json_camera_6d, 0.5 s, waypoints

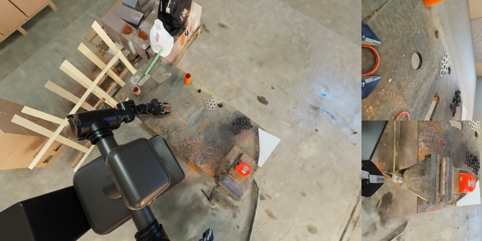R 137 541 697, 38 -27 88, 77 62 -14, 0. L -91 -87 1063, 85 -6 52, 20 96 -21, 47. Camera 1034, 0 -22 -98
{"right": {"position": [0.137, 0.541, 0.697], "rotation": [0.515, -0.732, -0.445, 0.769, 0.624, -0.137], "gripper": 0.000}, "left": {"position": [-0.091, -0.087, 1.063], "rotation": [0.487, -0.287, -0.825, 0.202, 0.956, -0.213], "gripper": 0.047}}

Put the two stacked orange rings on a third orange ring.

{"right": {"position": [0.137, 0.541, 0.697], "rotation": [0.515, -0.732, -0.445, 0.769, 0.624, -0.137], "gripper": 0.000}, "left": {"position": [-0.092, -0.091, 1.040], "rotation": [0.490, -0.288, -0.823, 0.202, 0.956, -0.214], "gripper": 0.004}}
